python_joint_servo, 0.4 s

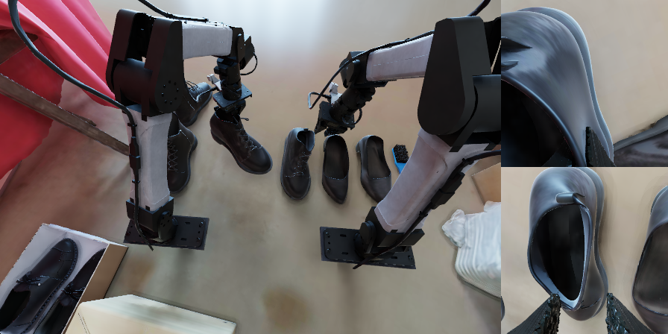R joints 6 111 68 -44 -16 9, 339 -167 164, 2 28 -96, -6 -96 -28, 33. L joints -20 126 96 -64 1 -60, 376 114 178, -8 1 -100, 63 -77 -6, 7. Camera -78 -1 719, 44 8 -89, 9 -100 -4
right.servo_j([0.109, 1.939, 1.186, -0.767, -0.285, 0.163])
right.gripper.move(0.033)
left.servo_j([-0.346, 2.206, 1.683, -1.119, 0.011, -1.043])
left.gripper.move(0.007)

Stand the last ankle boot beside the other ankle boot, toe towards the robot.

right.servo_j([0.109, 1.941, 1.186, -0.767, -0.285, 0.163])
right.gripper.move(0.034)
left.servo_j([-0.441, 2.155, 1.605, -1.033, -0.017, -0.732])
left.gripper.move(0.000)
